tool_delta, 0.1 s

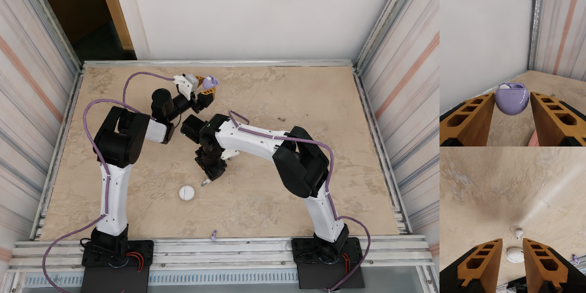R -32 903 421, -11 99 -4, 60 4 -80, 29. L -38 796 691, 75 -7 65, 65 -2 -76, 49. Camera 950, 0 87 50, 100 -1 0

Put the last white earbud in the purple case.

R498511518494497497501 L500500500500500500457
